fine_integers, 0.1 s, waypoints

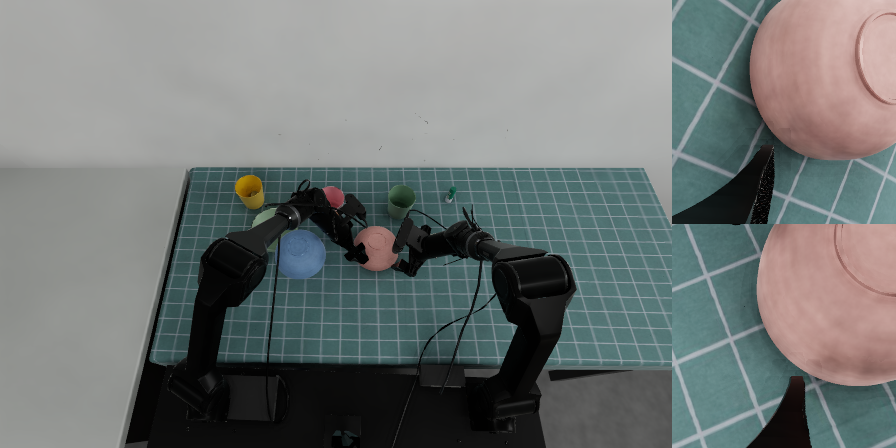R 355 -141 30, 18 46 -87, 93 -37 0, 77. L 363 -14 51, -13 -51 -85, -81 -44 39, 100. Camera -36 16 947, 46 2 -89, 3 -100 -1
35491,-14113,2998,-23078,-15614,-6119,7723,36324,-1354,5113,22780,-12370,1794,9961

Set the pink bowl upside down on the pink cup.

35607,-13322,1736,-23092,-15588,-6119,7570,35774,-2156,3795,22775,-12396,1822,9980
